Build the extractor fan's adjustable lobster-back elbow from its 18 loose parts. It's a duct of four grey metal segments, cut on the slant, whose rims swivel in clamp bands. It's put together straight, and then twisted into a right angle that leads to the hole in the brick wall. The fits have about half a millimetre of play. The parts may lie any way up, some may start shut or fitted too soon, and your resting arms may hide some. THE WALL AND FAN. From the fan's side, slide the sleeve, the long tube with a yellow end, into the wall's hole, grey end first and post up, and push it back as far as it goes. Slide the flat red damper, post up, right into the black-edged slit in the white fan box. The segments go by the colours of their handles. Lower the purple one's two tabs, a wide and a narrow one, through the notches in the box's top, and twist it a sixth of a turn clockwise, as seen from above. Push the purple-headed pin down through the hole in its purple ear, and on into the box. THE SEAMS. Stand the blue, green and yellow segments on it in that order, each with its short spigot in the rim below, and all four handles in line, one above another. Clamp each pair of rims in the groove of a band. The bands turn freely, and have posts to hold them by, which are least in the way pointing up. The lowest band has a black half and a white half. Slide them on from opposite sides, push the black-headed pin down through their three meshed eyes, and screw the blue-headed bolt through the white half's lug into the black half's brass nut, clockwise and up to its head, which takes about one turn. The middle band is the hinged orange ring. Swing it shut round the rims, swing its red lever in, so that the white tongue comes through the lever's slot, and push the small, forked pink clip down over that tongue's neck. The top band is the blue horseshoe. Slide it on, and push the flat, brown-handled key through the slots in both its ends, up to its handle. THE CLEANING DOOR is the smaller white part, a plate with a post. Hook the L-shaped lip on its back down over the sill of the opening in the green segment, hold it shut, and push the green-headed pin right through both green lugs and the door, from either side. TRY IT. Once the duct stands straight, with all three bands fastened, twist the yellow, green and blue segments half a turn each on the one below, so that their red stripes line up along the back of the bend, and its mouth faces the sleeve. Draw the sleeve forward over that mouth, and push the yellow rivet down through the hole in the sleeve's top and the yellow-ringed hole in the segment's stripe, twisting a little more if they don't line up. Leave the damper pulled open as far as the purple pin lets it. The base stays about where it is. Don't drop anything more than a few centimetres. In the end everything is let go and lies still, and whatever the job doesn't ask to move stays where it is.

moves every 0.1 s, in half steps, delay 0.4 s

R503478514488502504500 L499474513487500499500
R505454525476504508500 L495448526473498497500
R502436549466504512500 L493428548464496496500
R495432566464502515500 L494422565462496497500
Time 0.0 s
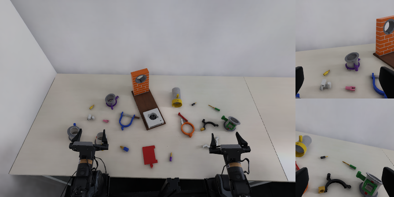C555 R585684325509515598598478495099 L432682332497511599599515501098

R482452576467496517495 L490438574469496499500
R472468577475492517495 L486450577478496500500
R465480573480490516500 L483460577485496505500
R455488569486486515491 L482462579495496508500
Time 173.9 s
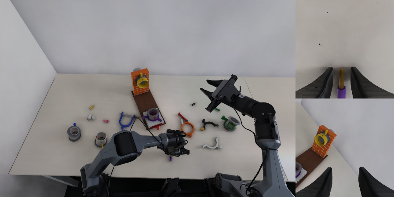C555 R555634357447534578564456563035 L529733318500600503598500479022

L500500500500500500492
hold
hold
hold
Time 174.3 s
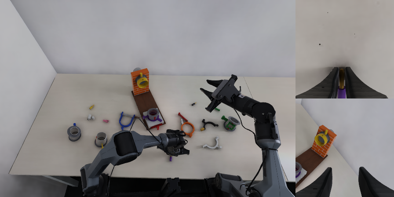C555 R555634357447534578564456563035 L529733318500600503598500479005

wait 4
L506470502498496496496
L513438501497494491496
L529424507491486480496
L543418511486480470496
L551426517485476464496
L555432519483474463496
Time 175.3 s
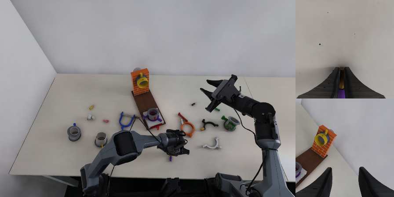C555 R555634357447534578564456563035 L530730318503600501598497481005

L556430524487474461496
L560426529488474459496
L558418535489474457496
L558414540489474457496
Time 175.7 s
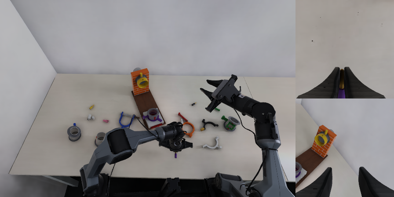C555 R555634357447534578564456563035 L535721320517598495598483494005

L553410544492474457496
L551406547492472457496
L546402551494472458496
L542396553494472458496
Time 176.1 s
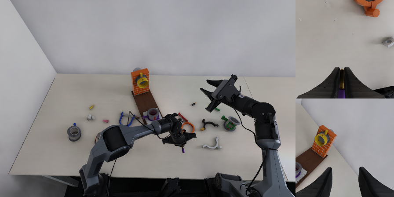C555 R555634357447534578564456563035 L543712325537592491593464512005

L535394556495472456496
L530390560495472456496
L525386564497472457496
L520384565497472457496
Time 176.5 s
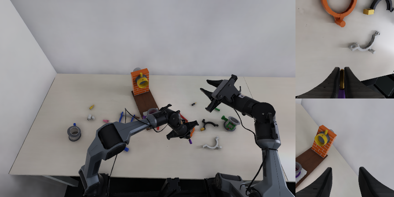C555 R555634357447534578564456563035 L550701333556582494580447529005

L514382566497472457496
L509380568497472457496
L500378569498470458496
L495376571499470457496
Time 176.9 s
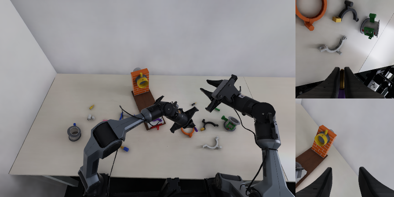C555 R555634357447534578564456563035 L554687343573569502561434543005

L485374571499470457496
L479372572499470457496
L471372570500470460496
L467372569500470460496
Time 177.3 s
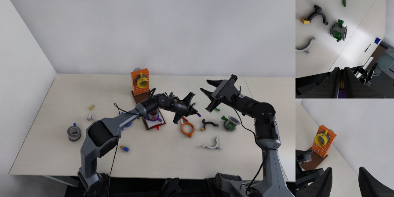C555 R555634357447534578564456563035 L554672354584553513538425555005

L466384559500474464496
L465396551500478467496
L477424528502486478496
L488448511504494486496
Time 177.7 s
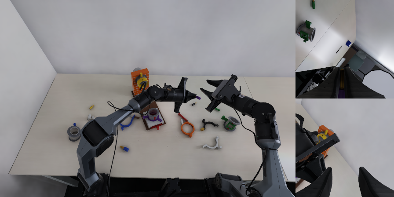C555 R555634357447534578564456563035 L551656366589535528512422561005

L496464502504498493496
L499470497505500496496
L500470496505500496496
L500474496505500496496
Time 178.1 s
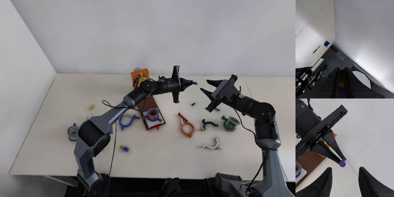C555 R555634357447534578564456563035 L547647374590525537496422563005

L498478496
L499484497
L499490497
L501496498
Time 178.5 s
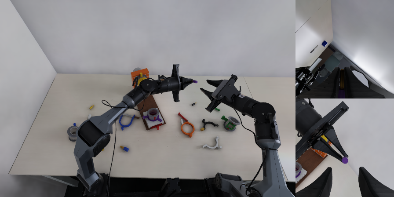C555 R555634357447534578564456563035 L547645374590524537495422562005

hold
hold
hold
R487506520498498499493
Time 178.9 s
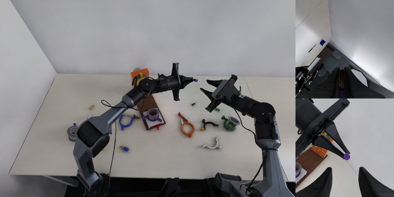C555 R555634357447534578564456563035 L546643374590522538494421561005

R477512535498498499493
R477512540
R481510540
R482508536499498497500
R484506532
R487506527
